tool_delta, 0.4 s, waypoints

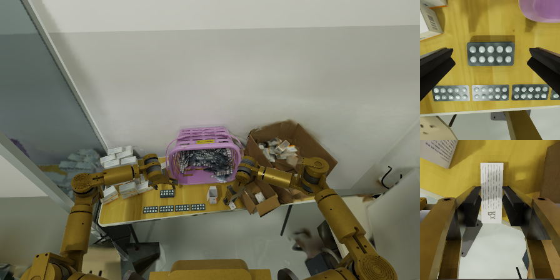R 100 1206 561, -8 98 16, 88 -1 48, 28. L -268 1161 624, 0 99 15, 100 0 5, 89. Camera 1234, -1 76 65, 100 1 0

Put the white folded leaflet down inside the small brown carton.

R511505432499500504498 L500500500500500500502
